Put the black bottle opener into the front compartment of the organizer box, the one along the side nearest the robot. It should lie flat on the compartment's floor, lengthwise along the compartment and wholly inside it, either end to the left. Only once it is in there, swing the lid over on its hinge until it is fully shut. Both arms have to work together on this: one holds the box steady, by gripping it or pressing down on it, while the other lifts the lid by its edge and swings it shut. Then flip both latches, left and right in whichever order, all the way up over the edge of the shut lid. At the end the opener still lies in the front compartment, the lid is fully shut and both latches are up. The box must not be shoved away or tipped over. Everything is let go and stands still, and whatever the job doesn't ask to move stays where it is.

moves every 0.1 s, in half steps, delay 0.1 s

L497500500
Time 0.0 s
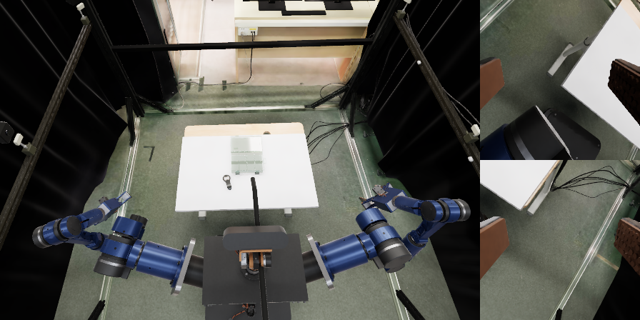C560 R633750357493585552579473555076 L376751345499585553573465559076

L490498498498498501500
L479494500498498504500
L469490501498498507500
L460486503499498508500
L451480505498496510500
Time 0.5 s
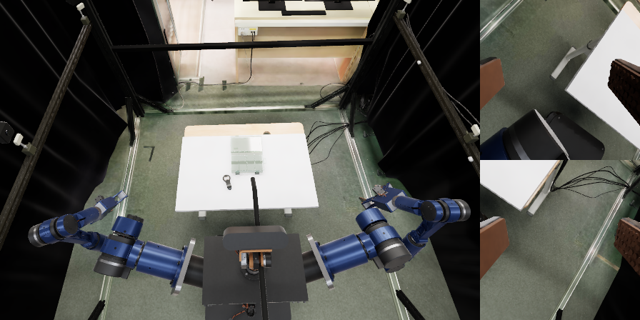C560 R633750357493585552579473554076 L370749346495585553574468559076

L443474507498496510500
L439470505496498514500
L434462507497496515500
L435454511497496515500
L436446515496498517500
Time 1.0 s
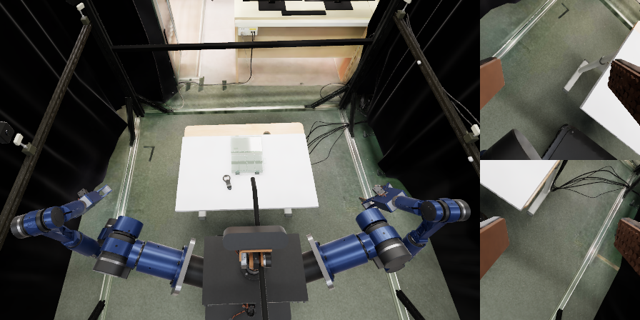C560 R633750357493585552579473554076 L353739350483583553575477561076

L439440518494500518500
L447434527496502517500
L455428534494502518500
L466426540493504517500
L478424551493506517500
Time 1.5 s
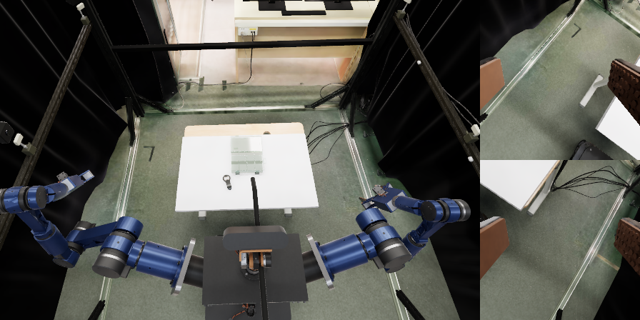C560 R633750357493585552579473554076 L340721359472582550579491560076

L493426562492506515500
L509432572491508513500
L524442583491510513500
L542452591489510512500
L557468596488512510500
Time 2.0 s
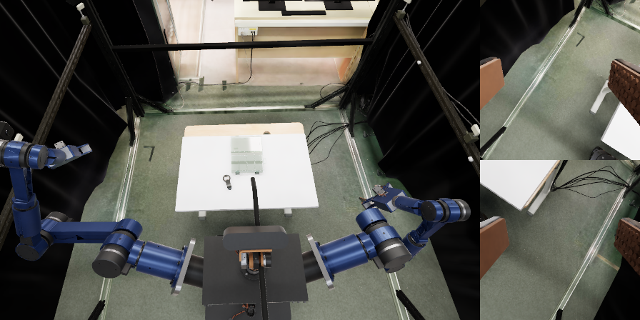C560 R633750357493585552579473554076 L343704380467582547584503554076

L575484605487514509500
L589504606484512506500
L603524607484512503500
L616546603483512502500
L626570600482512500500
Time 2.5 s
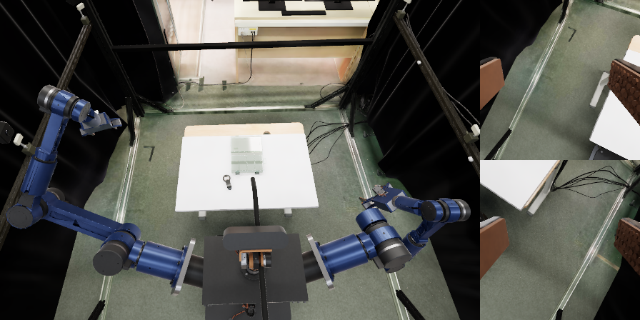C560 R633750357493585552579473554076 L368706409469586541590512542076

L632590589482512497500
L639610575480512496500
L643626561479510494500
L646640546479508491500
L645648528479508491500
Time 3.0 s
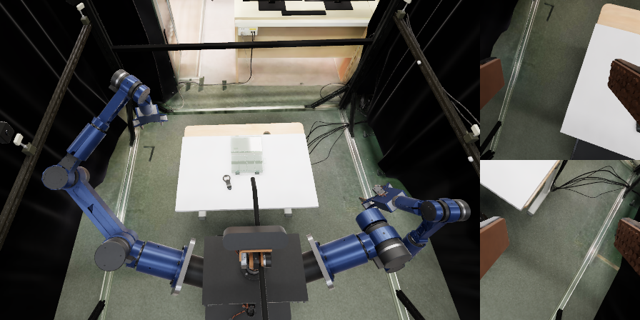C560 R633750357493585552579473554076 L406735430479593529594511532076

L640650512479506491500
L638654494478504490500
L635656479478502490500
L624648467479502491500
L618640456481500490500
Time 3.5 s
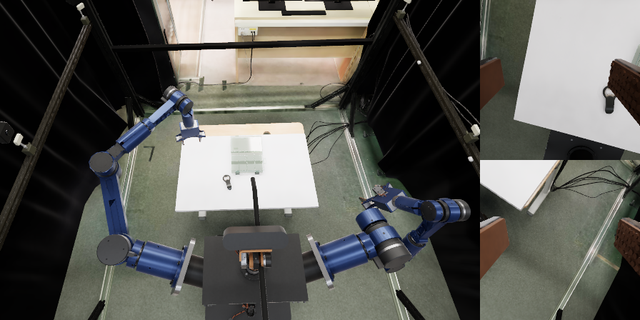C560 R633750357493585552579473554076 L442775430490599512596506527076

L607634447481498490500
L598620442482500492500
L591610437485500492500
L580592439486498493500
L567578442486498493500
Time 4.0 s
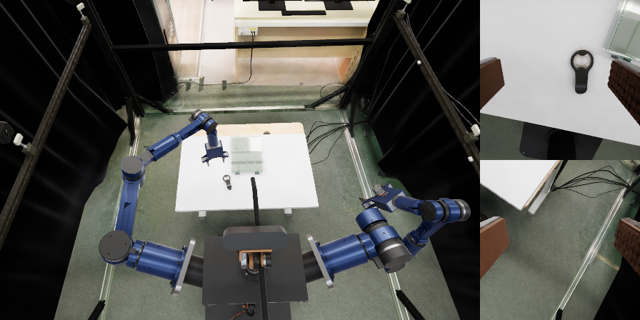C560 R633750357493585552579473554076 L468806416499600497596501528076

L558566447488498495500
L544550456492498497500
L532534467495500497500
L516518478
L505506488
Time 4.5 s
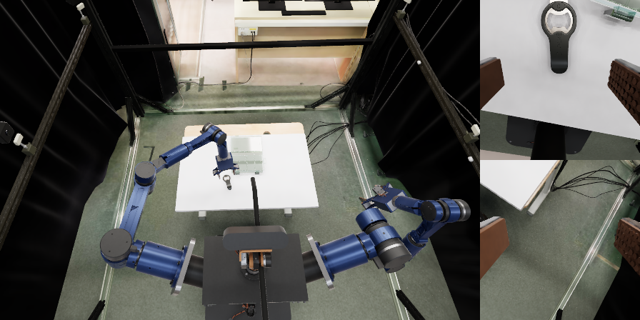C560 R633750357493585552579473554076 L479818407504600491596499529076

L500502494
L499502496
L499500496
L499500496
L499500496
L502540496
L506616492498498501500
L505628485
L501564483
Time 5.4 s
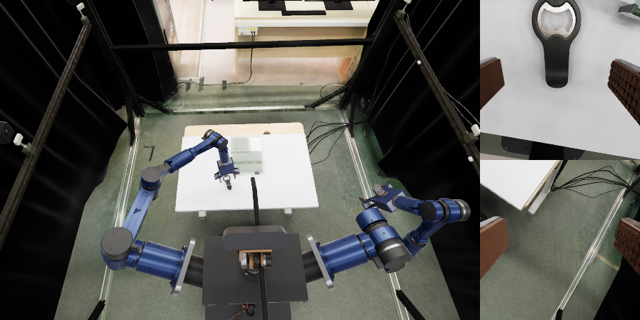C560 R633750357493585552579473554076 L480832406504600491595499530076

L502514490
hold
hold
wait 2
L499500498500500500495
L500500500500500500495
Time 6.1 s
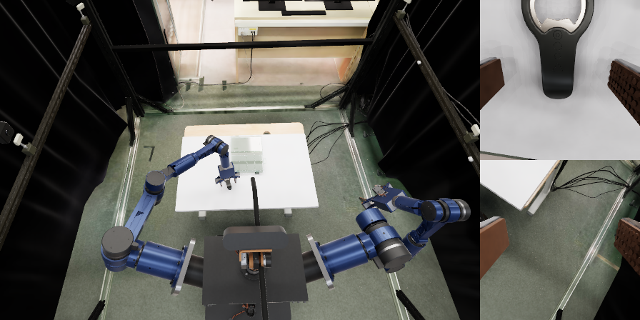C560 R633750357493585552579473554076 L480838405503599490595500530076

L500500500500500500489
L498500501500498500489
L500500500500500500489
L500500500500500500489
L500500500500500500489
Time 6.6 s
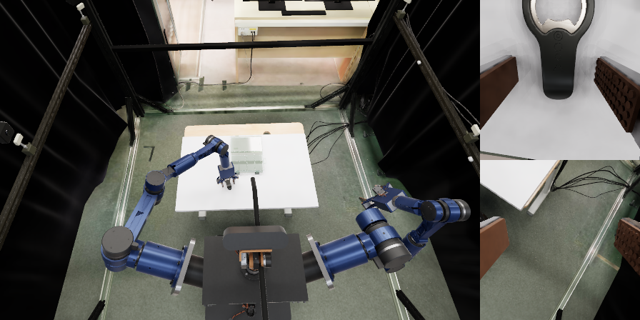C560 R633750357493585552579473554076 L480838405503599490595500531056

L500500500500500500489
L500500500500500500489
L500500500500500500489
L500500500500500500489
L500500500500500500489
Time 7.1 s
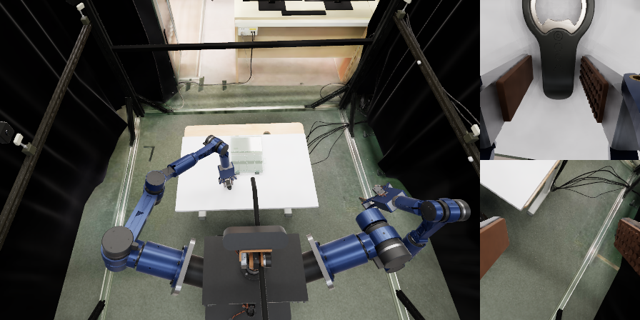C560 R633750357493585552579473554076 L480838405503599490595500531035

L500500500500500500489
L500500500500500500489
L500500500500500500489
L500500500500500500495
L500500500500500500495
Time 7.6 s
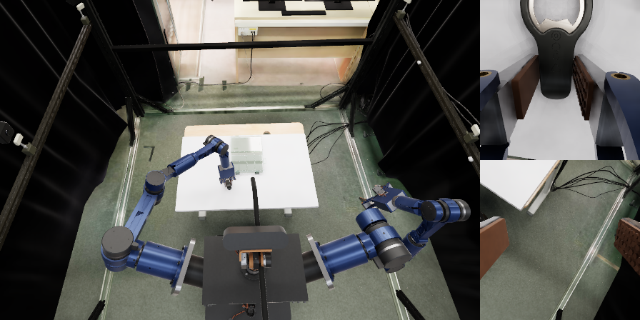C560 R633750357493585552579473554076 L480838405503599490595500531027

L500474500500500500495
L500450500500500500505
L500422503
L500402503
L498442504
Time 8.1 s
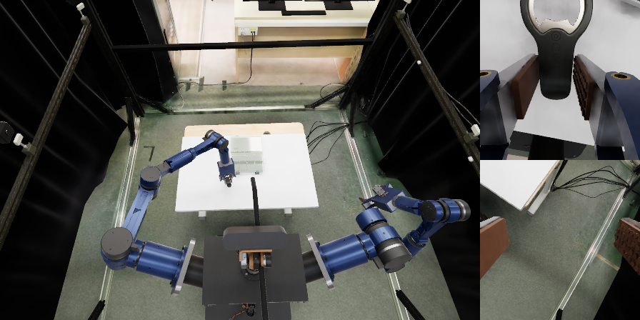C560 R633750357493585552579473554076 L480822405503599490595500531028

L498484504
hold
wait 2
L501500502500498500500
L505500506503492500500
L509502511504486499500
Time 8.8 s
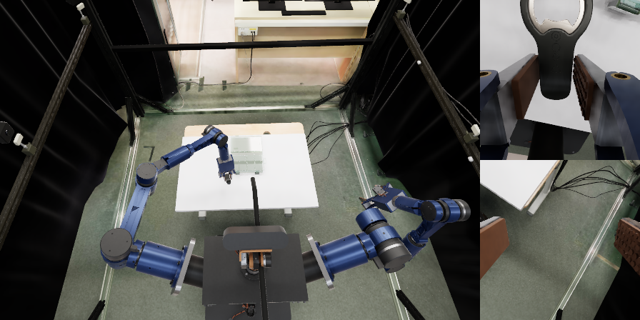C560 R633750357493585552579473554076 L480820406504600491595500532028

L512502516506480498500
L514502519507474499500
L520502523509470498500
L522500529510466496500
L523500530509462495500
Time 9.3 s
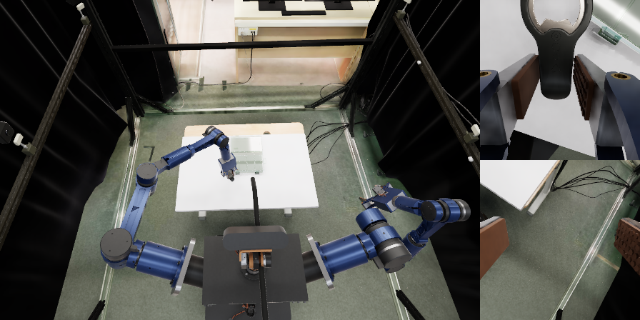C560 R633750357493585552579473554076 L484821412507600500582494557028

L527500532509460492500
L529498533509460492500
L530496532509458492500
L533494532509456489500
L532492531507458486500
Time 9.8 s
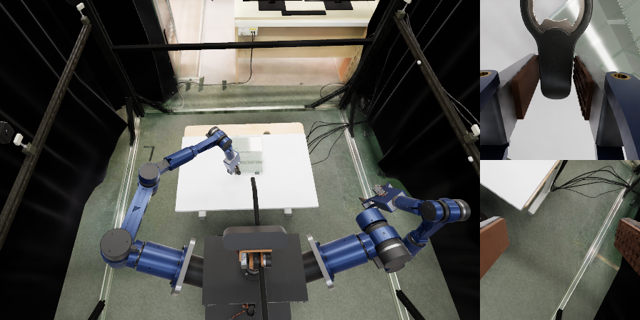C560 R633750357493585552579473554076 L493820421513598513551482584028

L530492529507460486500
L530492529507462486500
L529490528505464485500
L525490523505468485500
L524492519504472486500
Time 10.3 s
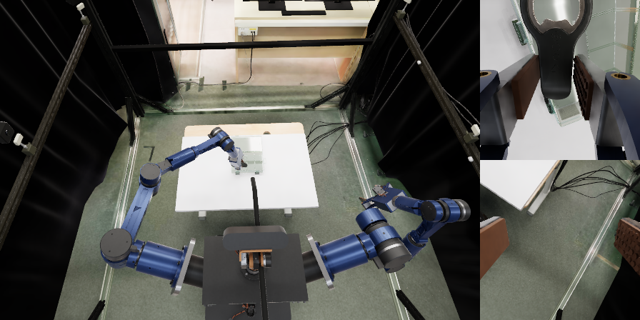C560 R633750357493585552579473554076 L501818429520595525515472595028

L522492516501476489500
L516494513501480492500
L512494511502486493500
L507496505502494496500
hold
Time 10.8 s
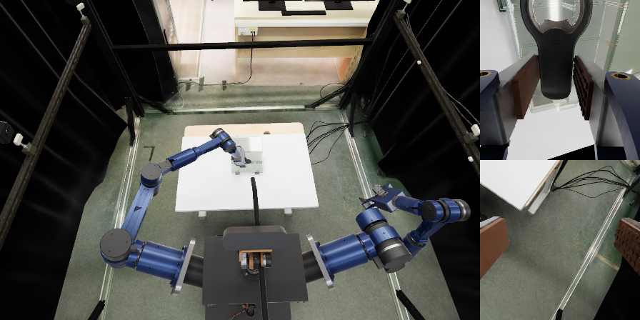C560 R633750357493585552579473554076 L505816432523593529497471596028

hold
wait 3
L500512500500500500490
L502524499
L502530496
L500528497
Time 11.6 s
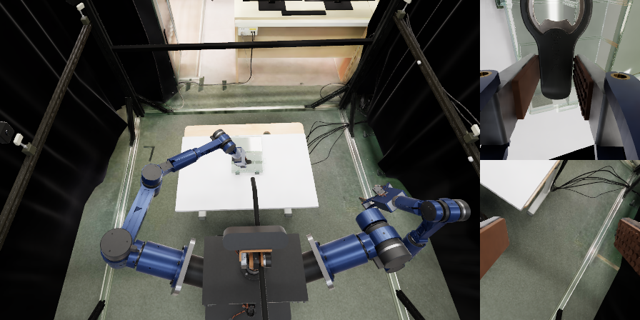C560 R633750357493585552579473554076 L505819432523593530497470595027

L500528500
L498528501
L500526500
L500526503
L501526504
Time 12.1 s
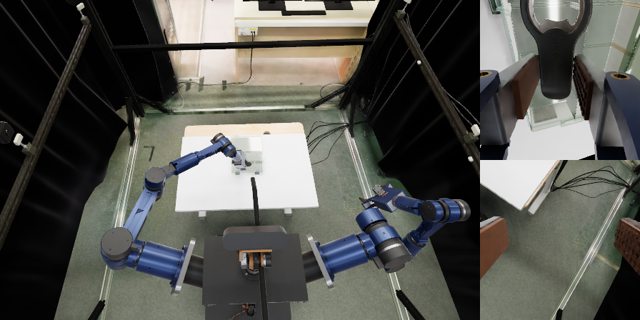C560 R633750357493585552579473554076 L505826432523593530497470595027

L500522503
L500514500
L500508500
L500504500
L500502500500500500514
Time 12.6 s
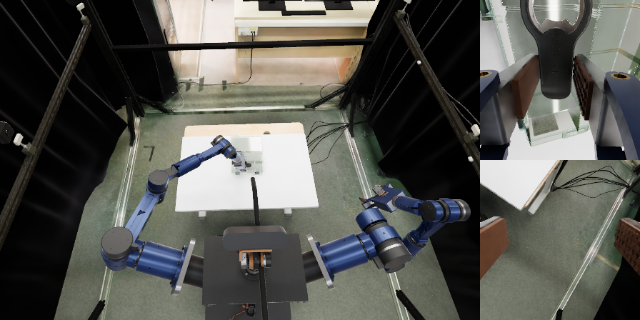C560 R633750357493585552579473554076 L505830433523593530497470595027

L500502500500500500507
hold
hold
hold
L500498500
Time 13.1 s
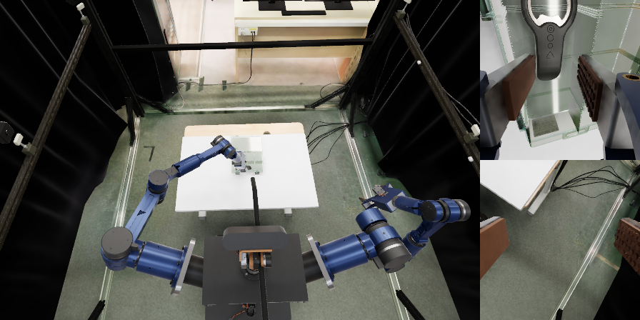C560 R633750357493585552579473554076 L505830433523593530497470595035

L497488503
L494478505
L487452503
L482428500
L477420501500500500505
L477416501500500500505
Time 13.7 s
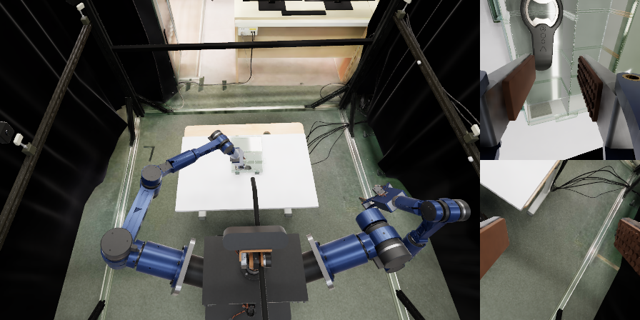C560 R633750357493585552579473554076 L502817433523593529497471596035

L489452502
L494488505
hold
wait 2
L502500496499498498500
L511502485493492492500
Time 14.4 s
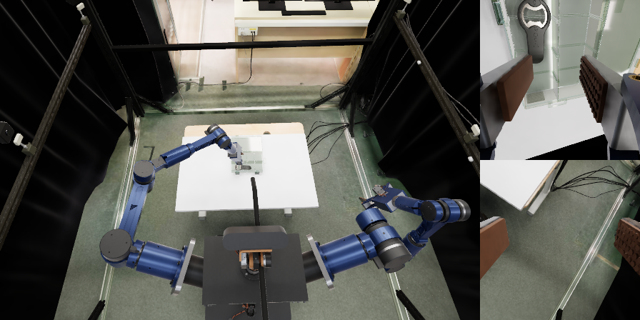C560 R633750357493585552579473554076 L500810433524593530497470595038

L523504475487486485500
L531502465481482482500
L539500456476476476500
L548496451470470471500
L552490447464464468500
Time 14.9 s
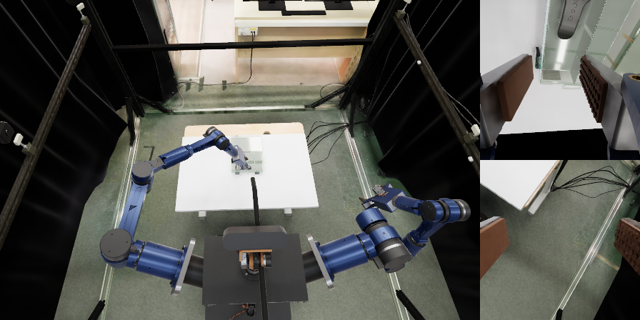C560 R633750357493585552579473554076 L510810422538591517473494596038

L556482449460460466500
L556472452454456465500
L557464459450452464500
L553456467446450465500
L549450477443450465500
